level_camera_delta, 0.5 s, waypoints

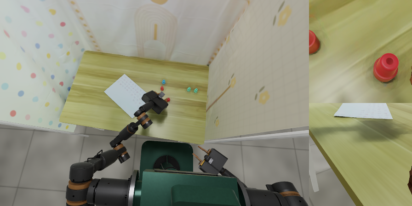R 248 928 -25, -76 16 63, 64 -1 77, 47. L 54 942 315, 49 69 54, 74 0 -68, 47. Camera 1042, 0 96 28, 100 0 0

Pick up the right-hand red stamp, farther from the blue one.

R483497499501497502499 L514504498499503502499
